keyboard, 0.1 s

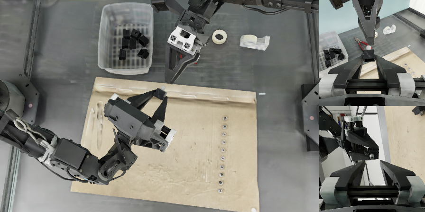R 0 573 207, -50 34 -80, 18 94 29, 27. L -27 596 165, 49 36 79, 85 1 -53, 23. Camera 788, -4 97 24, 100 4 0

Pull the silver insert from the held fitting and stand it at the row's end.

R> a1 f1 s2 L> x23
